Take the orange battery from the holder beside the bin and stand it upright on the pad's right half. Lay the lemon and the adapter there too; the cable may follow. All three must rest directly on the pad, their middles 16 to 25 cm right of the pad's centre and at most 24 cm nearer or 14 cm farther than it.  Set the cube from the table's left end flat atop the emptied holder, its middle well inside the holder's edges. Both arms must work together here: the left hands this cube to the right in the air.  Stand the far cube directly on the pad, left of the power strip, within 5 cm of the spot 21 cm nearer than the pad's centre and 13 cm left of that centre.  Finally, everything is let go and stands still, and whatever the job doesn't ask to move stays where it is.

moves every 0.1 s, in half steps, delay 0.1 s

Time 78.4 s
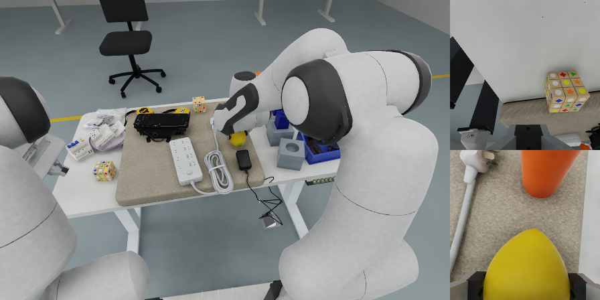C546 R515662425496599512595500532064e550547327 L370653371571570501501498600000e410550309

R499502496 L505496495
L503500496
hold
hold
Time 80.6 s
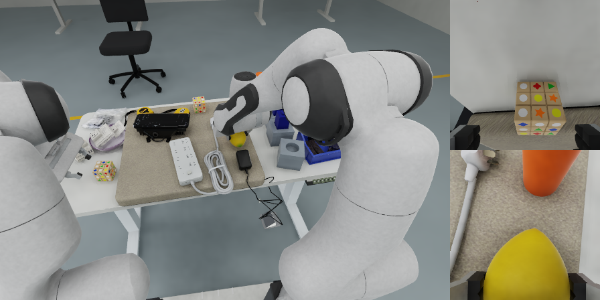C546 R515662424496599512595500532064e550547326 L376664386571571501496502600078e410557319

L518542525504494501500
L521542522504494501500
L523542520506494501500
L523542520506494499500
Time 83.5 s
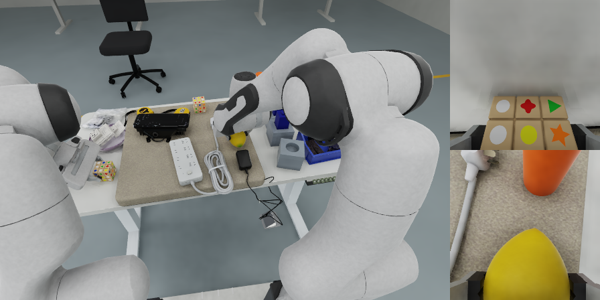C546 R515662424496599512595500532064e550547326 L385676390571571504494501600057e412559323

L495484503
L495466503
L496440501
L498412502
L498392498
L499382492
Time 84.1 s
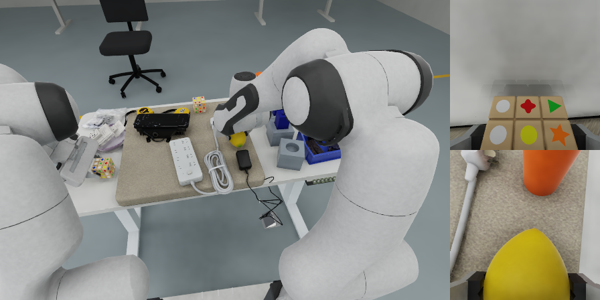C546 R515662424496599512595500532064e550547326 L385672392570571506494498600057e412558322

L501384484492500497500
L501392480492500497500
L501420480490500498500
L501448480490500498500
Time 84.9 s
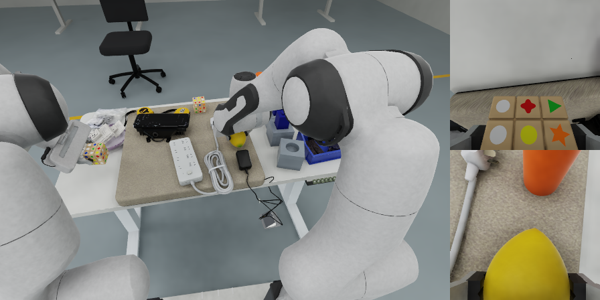C546 R515662424496599512595500532064e550547326 L385655393570571508494495600057e414551314

L502482478490500498500
L502482478490500498500
L501482484492500499500
L502482486492500499500
L502484486492500499500
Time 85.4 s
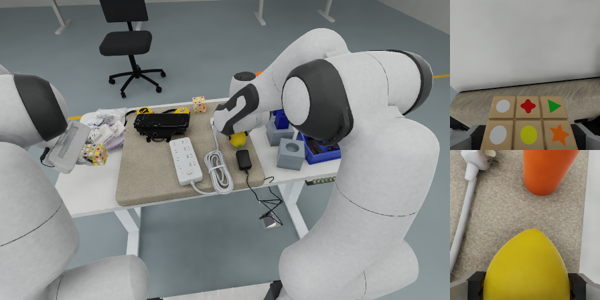C546 R515662424496599512595500532064e550547326 L385655392570571506494497600057e414551314

L502484486494500499500
L502484488494500499500
L502484488
L502484488
L502484488
L502484488
L500484490
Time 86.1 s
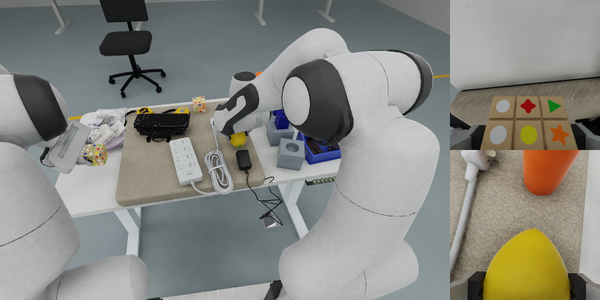C546 R515662424496599512595500532064e550547326 L385654391571570506494498600057e414551314

L499488494
L501494496
hold
hold
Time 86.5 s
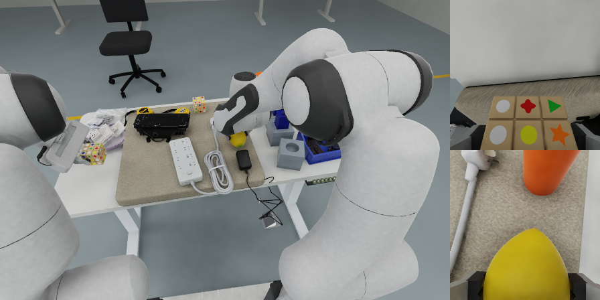C546 R515662424496599512595500532064e550547326 L385653390571570505494500600057e415550313

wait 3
R500502502500500500515 L524490500
R500502502500500500515 L544478501
R500502502500500500511 L568466503
R498494510 L585458501
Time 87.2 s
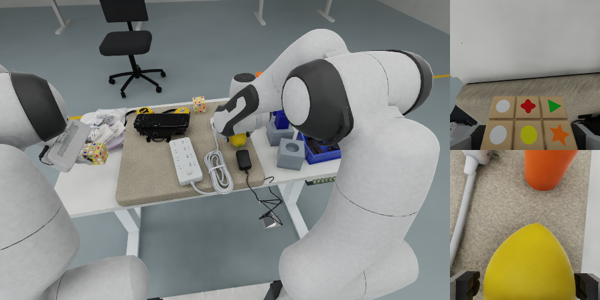C546 R515663423497599511595500532079e550547326 L388651390571570504494501600057e416550312

R500466514 L591456502502500502500
R500442512 L593458501
R501416508 L593464503503498505500
R504396503 L593470503503498505500
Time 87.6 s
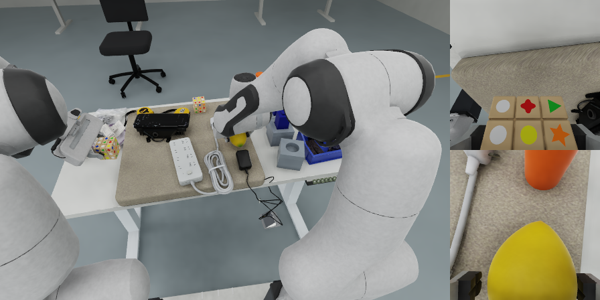C546 R515661423496599511595500532077e551546325 L401645391572569501496502600057e421545306

R501390494501484504500 L593474503505498505500
R500392490505468509500 L595478503505496505500
R493402479506454511500 L596480505506496503500
R493414467508448511500 L596482505506494503500
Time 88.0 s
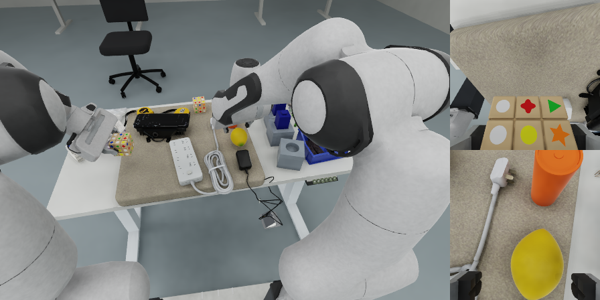C546 R513648422492599514592502538077e552543317 L415641390571570499498503600057e425542300

R487428453508446511500 L598484510506494501500
R481436444508444511500 L598486510506492501500
R476440437508444511500 L600488510506492499500
R474442435510444512500 L600490510506492499500
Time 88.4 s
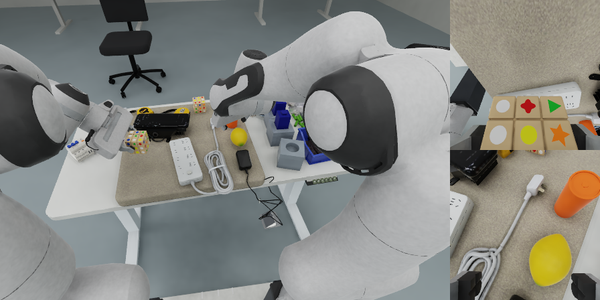C546 R510639416482597515580506560077e553540307 L429638390571571499499503600057e429540294

R470444436510444512500 L598492510506492499500
R468444436512444514500 L598494510506492501500
R461444437512442514500 L597496512506492501500
R457444440512442514500 L597496512506494501500
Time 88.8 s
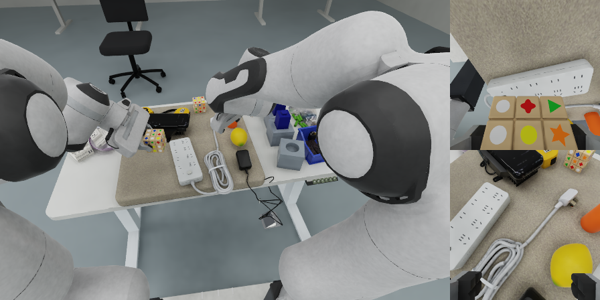C546 R505633407472595514561507579077e553538298 L444637391571571499499502600057e431539291

R452444444512442514500 L597496512506494499500
R449444449512444514500 L597496512504494499500
R446448457510444516500 L591496511504492499500
R443450465510444516500 L585496512504492501500
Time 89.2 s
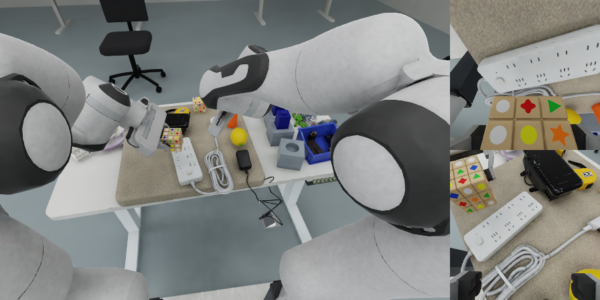C546 R497627399463592510538506592077e554537291 L459636391571571498500502600057e434539290

R459460477508458513500 L559496511506492501500
R459462487508460511500 L533498509506492501500
R461464494506462511500 L513498510504492499500
R458464497506464511500 L503500509504492499500
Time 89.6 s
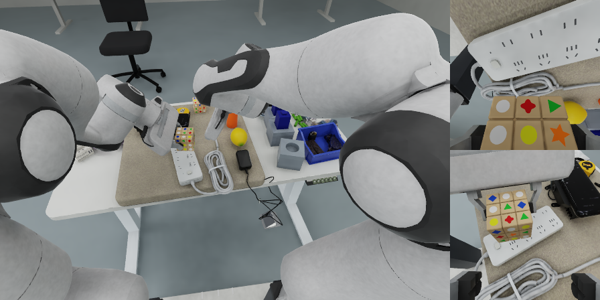C546 R490624394457590505519503598077e555537289 L467636391570571498501502600057e436538289

R463466502504470511500 L502500511504492499500
R467468507502476511500 L502500511504492499500
R470472511503480509500 L502500511504492499500
R471474514501482508500 L502500511504492499500
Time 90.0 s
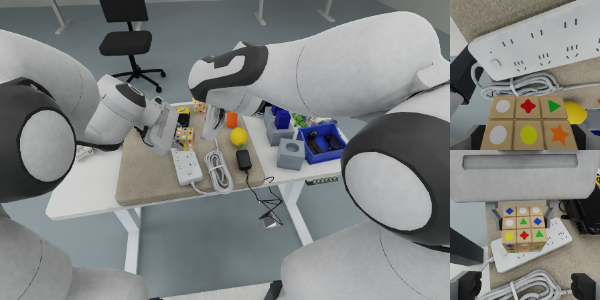C546 R486622392454589502507501600077e555537288 L468636391570571498501502600057e436538289

R471476514501484506500 L502500511504492499500
R470478513501484506500 L503500509504494499500
R469478515501484506500 L501500504
R471478514501484506500
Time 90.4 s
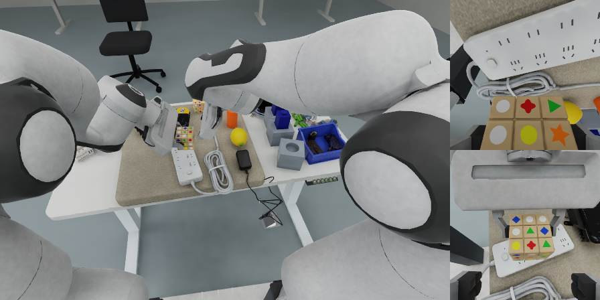C546 R483621391453588501503500600077e555537289 L468636392571571501497501600057e436538289

R477480515501488506500
R483482516499490506500
R487482516499490506500
R489482517499492506500
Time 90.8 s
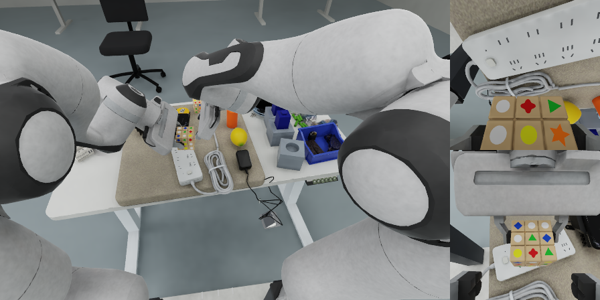C546 R481621391452588500500500600077e554537290 L468636393571571502497501600057e436538289

R489482517499492506500
R490482515499492506500
R490482515499492504500
R492482515499492504500
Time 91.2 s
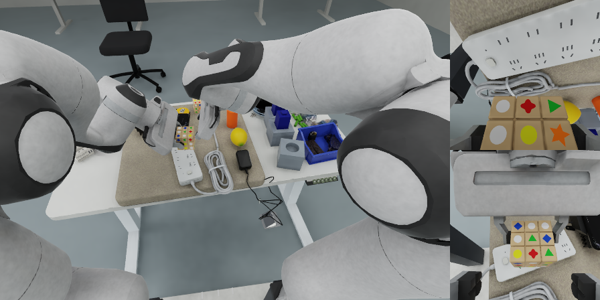C546 R481621391452588500500500600077e554537290 L468636393571571502497501600057e436538289

R492482515499492504500
R492482515499492504500
R492482515499492504500
R492482515499492504500
R492484515499494504500
R494490511
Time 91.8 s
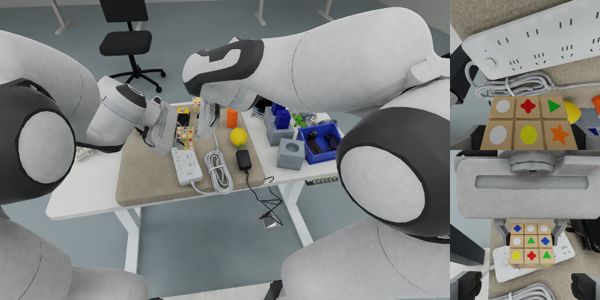C546 R480619392451587499498500600077e554537291 L468636393571571502497500600057e436538289

R495496507
R496500501
hold
hold
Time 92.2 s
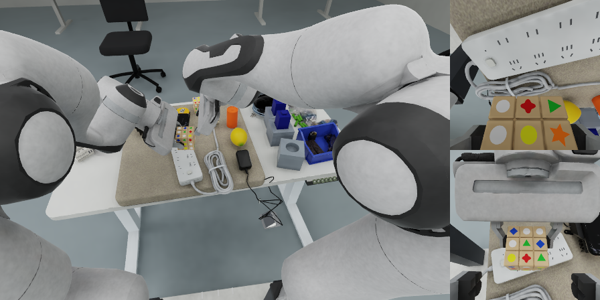C546 R480619393451587499497500600077e554537292 L468636393571571502497500600057e436538289

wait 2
R488516500
R478534500
R469550501
R467554505
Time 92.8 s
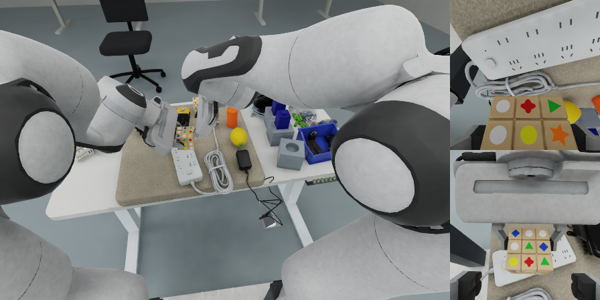C546 R478621392450587497496502600077e553537293 L468636393571571502497500600057e436538289

R470552507
R477540506506502499500
R481532507506502499500
R483526505506502499500
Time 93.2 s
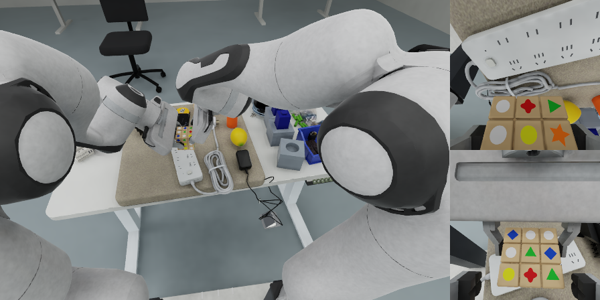C546 R475628392450587495496503600077e551538298 L468636393571571502497500600057e436538289

R485522506506504501500
R485520506506504501500
R485520506506504501500
R485520504506502499500
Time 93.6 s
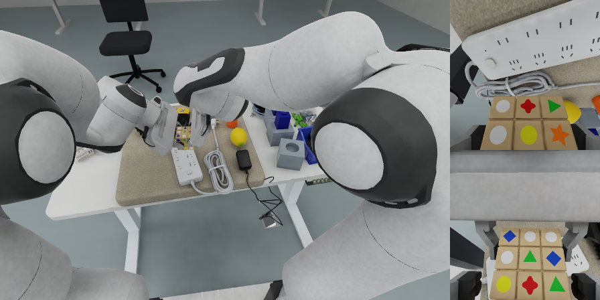C546 R473631392450586495496503600077e550538300 L468636393571571502497500600057e436538289

R487518504506502499500
R489514504506502499500
R493508505506504499500
R495504505506504499500
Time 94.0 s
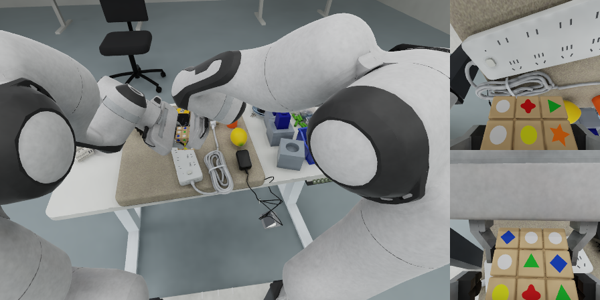C546 R472633392450587495496503600077e549539301 L468636393571571502497500600057e436538289

R495502505506504499500
R495502505506504499500
R495502505506504499500
R495502505506504499500
R495502505506504499500
R495502503
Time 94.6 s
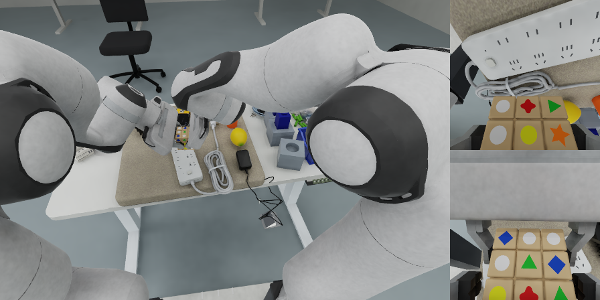C546 R471633393450587496496502600077e549539301 L468636393571571502497500600057e436538289

R500504500
R504504499
R506502499
R506502499
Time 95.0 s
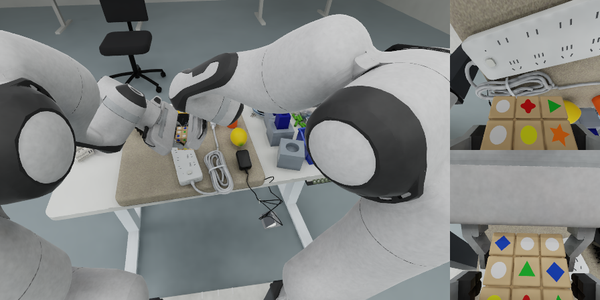C546 R470633393450587498496500600077e549539302 L468636393571571502497500600057e436538289

R506502499
R506502499
R506502499
R506502499
R505502497
R505502497
R503500496
hold
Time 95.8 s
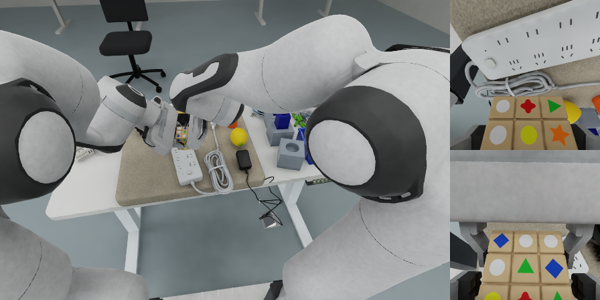C546 R471633393450587498497500600077e549539302 L468636393571571502497500600057e436538289

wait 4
R502500498500500500495
R502498498500500500495
R502498498500500500490
R502498498502498500490
R500498498502498500490
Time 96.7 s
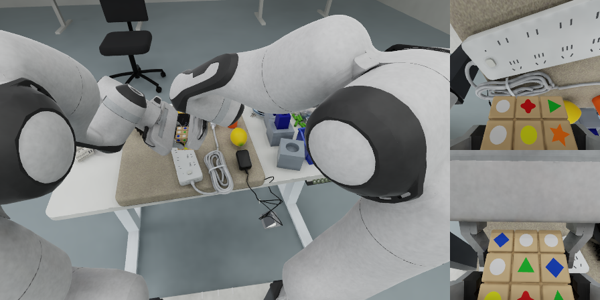C546 R471633393450587498497500600063e549539302 L468636393571571502497500600057e436538289

R502498498502498500490
R502498498502498500495
R502498498502498500495
R502498498502498500495 L502500500500500500522
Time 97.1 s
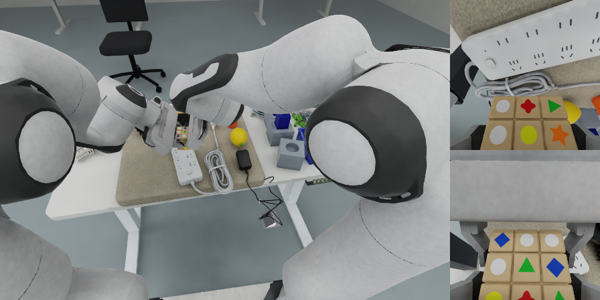C546 R471633393450587498497500600057e549539302 L468636393571571502497500600057e436538289

R502498498502498500505 L502500500500500500522
L502500500500500500516
R500496498
R500496498
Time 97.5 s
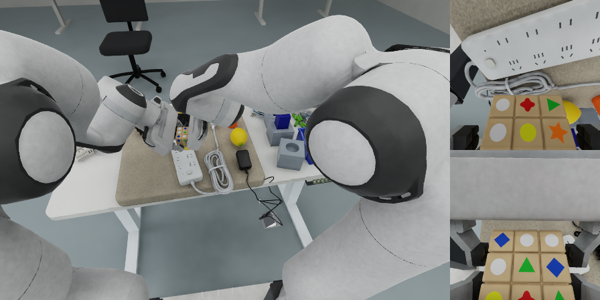C546 R471634393450587499497500600057e549539302 L468636393571571502497500600078e436538289

R500496498
hold
hold
R524498500 L484482499
R548498502 L466464499
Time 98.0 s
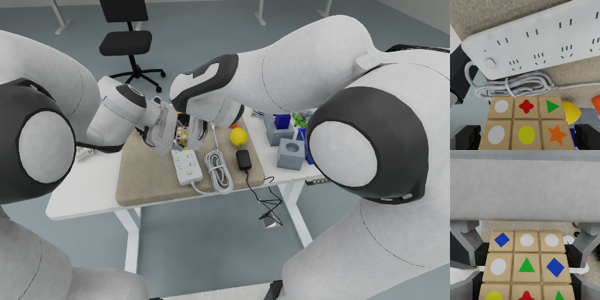C546 R471633393450587499497500600057e549539301 L468636393571571502497500600077e436538289

R574498504 L447444502
R592498505 L431428499500502502500
R599496504496506501500 L438432520506516511500
R599494502493512503500 L449442540511526522500
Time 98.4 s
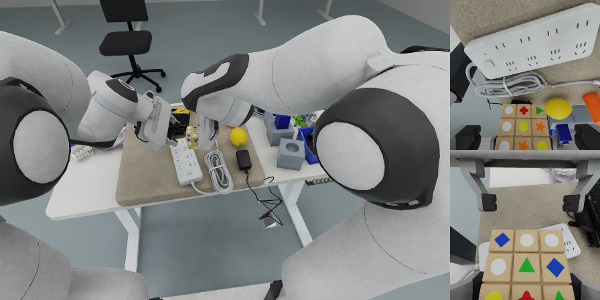C546 R481634395451587501498498600057e551538299 L462630395571570504496498600077e435538287

R597494501493516503500 L476464563516536529500
R595494501495518503500 L495486580517540531500
R595494501495518503500 L507506592517544531500
R595496503495520503500 L514518602517544533500
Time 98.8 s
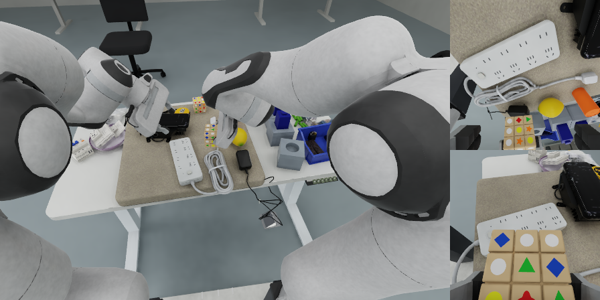C546 R496634397451587505507498600057e554537294 L458623402562578503511488599077e435539290

R594496505495520503500 L513520607519544535500
R592496505495520503500 L511520611521542536500
R592496507495520503500 L508516613521542536500
R592496509495520503500 L506514614523542534500
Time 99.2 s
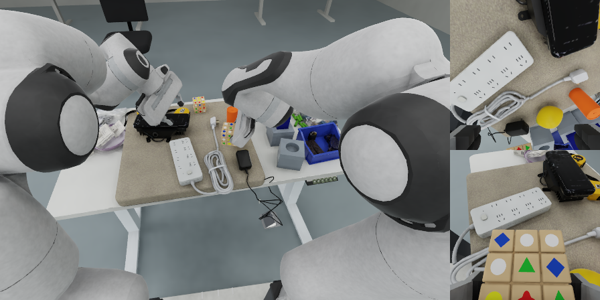C546 R511634399452587510518498598057e557537291 L461626415550587499533482593077e437542302

R592496509498520502500 L506512614523542534500
R594498509498520502500 L506512616523540536500
R594498509498520502500 L506512616525540536500
R595498511498520502500 L508510617525540536500
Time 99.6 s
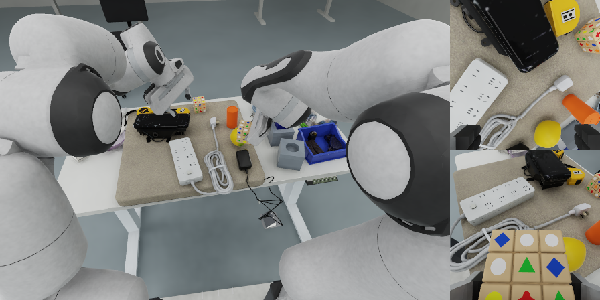C546 R525634401453587516530499595057e559537288 L463627430536593501553478582077e439548313

R595498513498520500500 L508510617525540534500
R595498513498518500500 L507510619525540534500
R595500513498518500500 L505512618525540534500
R597500514498520500500 L505516618525540536500
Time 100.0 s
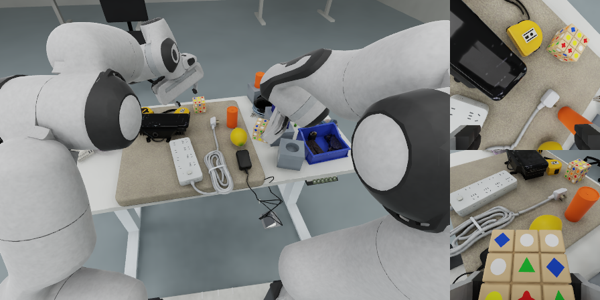C546 R539634403454586521540499591057e560537287 L466629444523597507572479567077e442555323

R597502514496520497500 L504524616525540536500
R597504516496520497500 L504530616527540537500
R594512517496518497500 L502540612527538537500
R592522519496516499500 L501546609527538537500
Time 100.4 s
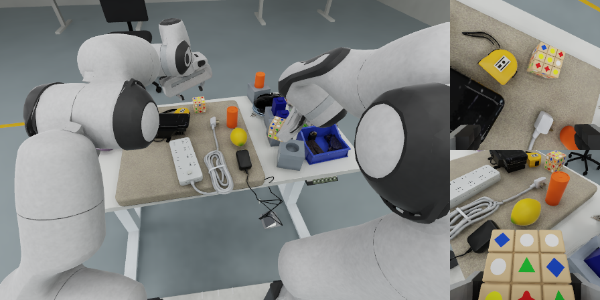C546 R553634405457586526550499587057e562537288 L469634457510598515586484548077e446564332

R586542522496510499500 L498554603527538537500
R575558522 L497556595527538537500
R553552525 L492540574522528530500
R534554526 L492532560517520523500
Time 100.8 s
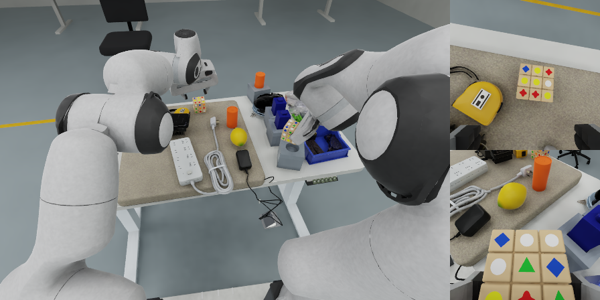C546 R565639404458587528555500584057e563537291 L471643469500597525595492530077e449574339

R522552528 L490522549513514518500
R518550527 L487516544512510516500
R516546525 L487514541510508514500
R514532525 L486506534508506511500
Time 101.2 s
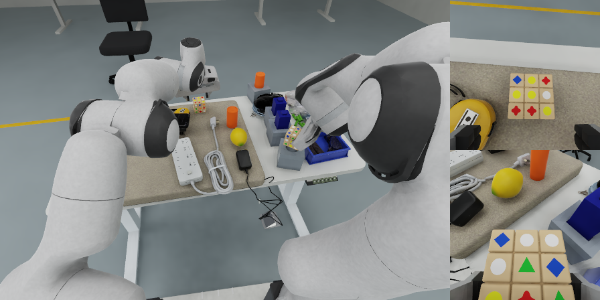C546 R568646405458587527555500584057e563537296 L472649474497595530597496523077e451580343

R512526524 L487498528508504511500
R508522524 L486492524507502509500
R506522523 L484488522507502509500
R507524521 L485488520507502509500
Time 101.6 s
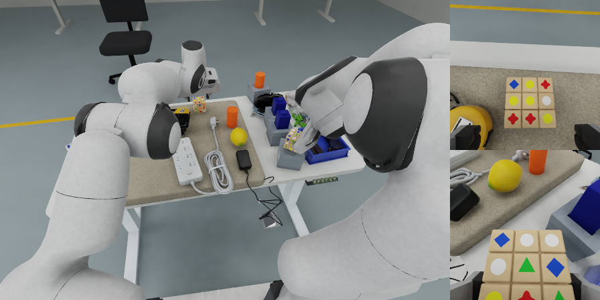C546 R569650405458587527555500584057e563538300 L472651475497595531598497521077e451582344

R507526521 L485488518507502509500
R505526521 L483490518505500509500
R505522521 L483490518505500509500
R504514523 L483490516505500509500
